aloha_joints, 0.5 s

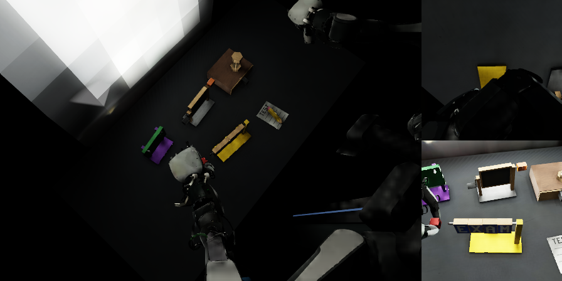R joints 2 -39 45 -61 -65 -13, 410 -369 191, 9 18 -98, 89 -46 0, 30, tips -48 -100 66, -48 -44 71, -30 -74 2, -42 -74 -12, -52 -71 -29. L joints 67 -38 47 -30 -39 57, 387 186 114, -7 -56 -82, 99 -13 1, 18, tips 11 -91 76, 12 -46 77, 18 -73 14, 36 -72 6, 55 -70 -2. Camera 239 317 1011, 19 -21 -96, -76 -65 0
[1.168, -0.662, 0.812, -0.516, -0.686, 0.998, 0.18, 0.011, -0.091, 0.076, 0.012, -0.046, 0.077, 0.018, -0.073, 0.014, 0.036, -0.072, 0.006, 0.055, -0.070, -0.002, 0.038, -0.683, 0.785, -1.064, -1.143, -0.228, 0.32, -0.048, -0.100, 0.066, -0.048, -0.044, 0.071, -0.030, -0.074, 0.002, -0.042, -0.074, -0.012, -0.052, -0.071, -0.029]

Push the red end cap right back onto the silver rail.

[1.152, -0.673, 0.801, -0.543, -0.684, 1.025, 0.00, 0.011, -0.091, 0.076, 0.012, -0.046, 0.077, 0.018, -0.073, 0.014, 0.036, -0.072, 0.006, 0.055, -0.070, -0.002, 0.038, -0.683, 0.785, -1.064, -1.143, -0.228, 0.37, -0.048, -0.099, 0.066, -0.048, -0.044, 0.071, -0.030, -0.074, 0.002, -0.042, -0.074, -0.012, -0.052, -0.071, -0.029]
